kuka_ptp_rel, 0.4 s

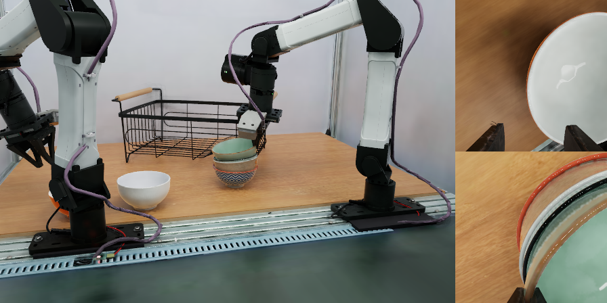R joints 50 89 70 -64 6 -101, 208 -88 118, 16 2 -99, 48 87 10, 3. L joints 45 82 61 -80 17 74, 169 399 119, 7 -34 -94, -48 -84 27, 33. Camera -742 226 371, 94 -24 -26, -24 -97 0

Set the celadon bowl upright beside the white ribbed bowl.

R: PTP_REL {A1 5.93, A2 1.60, A3 16.41, A4 -13.56, A5 -1.92, A6 3.59}
R: GRIP(0.0)
L: GRIP(33.0)
